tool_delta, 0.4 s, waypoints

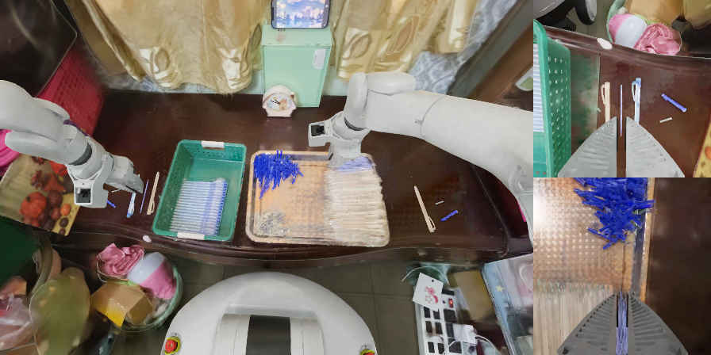R 183 681 407, 0 99 16, -2 -16 99, 15. L -391 675 317, 0 99 14, -100 0 0, 12. Camera 722, -2 89 46, 100 2 0

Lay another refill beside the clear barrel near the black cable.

R501499502500500500501 L500500500500500500501
